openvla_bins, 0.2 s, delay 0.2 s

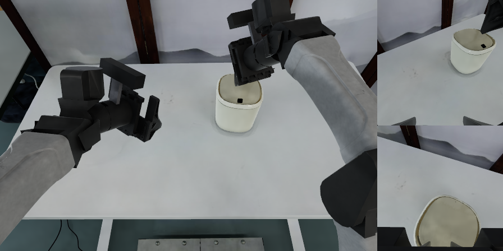R 143 -115 636, -21 -6 98, 94 -29 18, 30. L -104 -15 589, 51 -26 82, 82 45 -36, 73. Camera 644, -2 -59 -80

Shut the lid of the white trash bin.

144 134 119 130 125 124 255 128 128 128 128 128 128 252
